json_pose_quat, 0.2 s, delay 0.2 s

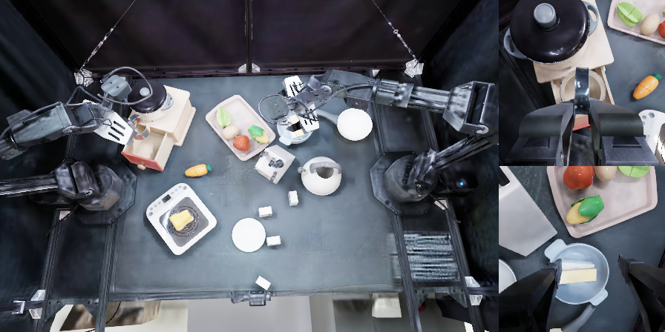R 163 -92 160, 11 38 -92, 91 33 25, 59. L 122 329 206, 38 -24 -89, -56 -83 -1, 6. Camera -275 18 974, 34 -1 -94, -3 -100 0
{"right": {"position": [0.163, -0.092, 0.160], "rotation": [0.062, -0.545, -0.813, -0.194], "gripper": 0.059}, "left": {"position": [0.122, 0.329, 0.206], "rotation": [0.062, 0.929, -0.287, 0.225], "gripper": 0.006}}

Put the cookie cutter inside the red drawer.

{"right": {"position": [0.164, -0.092, 0.160]}, "left": {"position": [0.127, 0.325, 0.159], "rotation": [0.062, 0.929, -0.280, 0.232], "gripper": 0.000}}
